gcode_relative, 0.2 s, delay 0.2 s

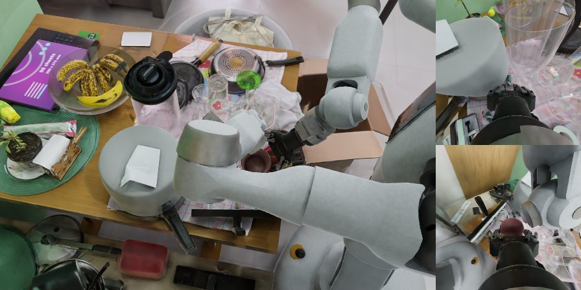R 351 50 136, 51 37 -77, 82 -48 31, 80. L 547 90 19, 53 14 -84, 1 -99 -16, 25. Camera 178 520 1040, 27 -44 -85, -86 -52 0

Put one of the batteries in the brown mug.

T1 G91 G1 X0.0 Y0.0 Z0.0 A0.0 B0.0 C0.0 S62.4
T2 G91 G1 X1.9 Y0.9 Z-2.3 A0.0 B0.0 C0.0 S21.2
